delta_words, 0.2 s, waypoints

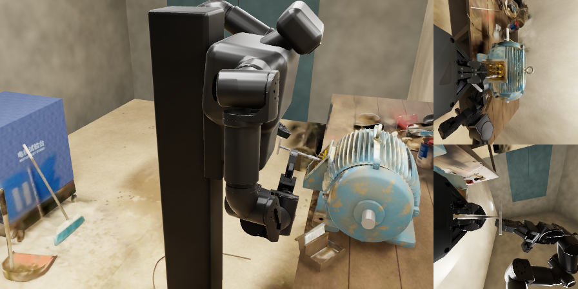R 282 624 1285, 30 -51 81, -1 -85 -53, 8. L 259 566 1333, 79 51 -35, -40 0 -92, 0. Camera 861, 0 42 91, 100 0 0

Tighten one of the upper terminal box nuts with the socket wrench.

R right 5 down 4 near 1 cw 1 tipright 1 close 8 L right 0
